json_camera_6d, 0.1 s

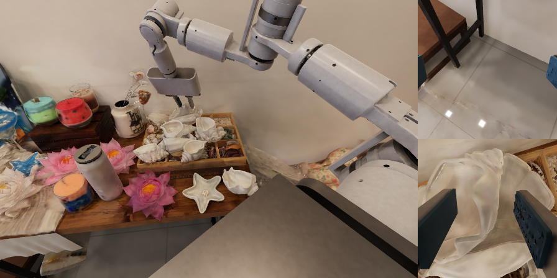R -92 -138 728, 15 39 91, 97 10 -21, 43. L -638 509 591, -45 11 88, 79 -40 46, 94. Base. Head -38 42. Camera 510, 0 -75 -67
{"right": {"position": [-0.092, -0.138, 0.728], "rotation": [0.171, -0.917, 0.361, 0.974, 0.101, -0.205], "gripper": 0.043}, "left": {"position": [-0.638, 0.509, 0.591], "rotation": [-0.408, -0.908, -0.092, 0.793, -0.403, 0.457], "gripper": 0.094}, "base": [0.000, 0.000, 0.000], "head": [-0.663, 0.732]}

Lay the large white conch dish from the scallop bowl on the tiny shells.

{"right": {"position": [-0.090, -0.133, 0.738], "rotation": [0.172, -0.917, 0.361, 0.973, 0.101, -0.206], "gripper": 0.043}, "left": {"position": [-0.638, 0.509, 0.590], "rotation": [-0.408, -0.908, -0.093, 0.792, -0.403, 0.458], "gripper": 0.094}, "base": [0.000, 0.000, 0.000], "head": [-0.662, 0.732]}
